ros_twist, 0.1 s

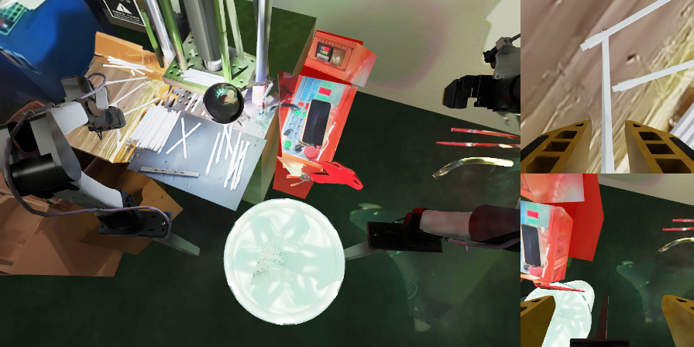R 269 -445 302, 47 1 -88, -1 -100 -1, 94. L 323 526 38, 44 13 -89, 30 -96 1, 28. Camera -146 20 838, 36 2 -93, 5 -100 0

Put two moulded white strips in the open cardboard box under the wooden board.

right_twist: {linear: {x: 0.000, y: 0.000, z: 0.000}, angular: {x: 0.00, y: 0.00, z: 0.00}}
right_gripper: {position: 0.094}
left_twist: {linear: {x: -0.001, y: 0.004, z: -0.046}, angular: {x: 0.00, y: 0.00, z: 0.00}}
left_gripper: {position: 0.027}
